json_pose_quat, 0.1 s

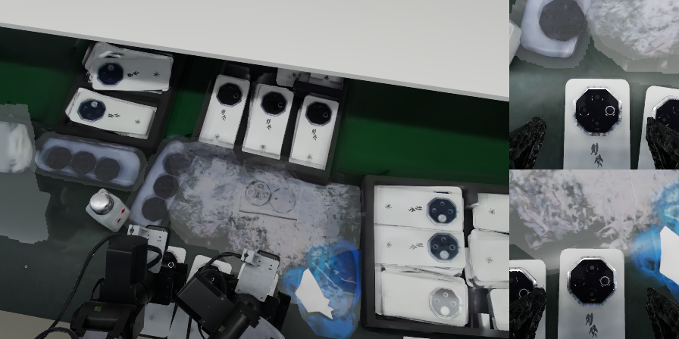R 223 21 47, 48 -11 -87, -19 -98 2, 88. L 239 207 47, 49 -1 -87, -1 -100 0, 89. Camera 102 3 951, 36 5 -93, 15 -99 0
{"right": {"position": [0.223, 0.021, 0.047], "rotation": [0.032, 0.962, -0.089, 0.255], "gripper": 0.088}, "left": {"position": [0.239, 0.207, 0.047], "rotation": [0.002, 0.967, -0.006, 0.256], "gripper": 0.089}}

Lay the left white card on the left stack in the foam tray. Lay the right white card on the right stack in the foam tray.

{"right": {"position": [0.223, 0.022, 0.042], "rotation": [0.033, 0.963, -0.087, 0.254]}, "left": {"position": [0.239, 0.207, 0.039], "rotation": [0.002, 0.967, -0.006, 0.253]}}
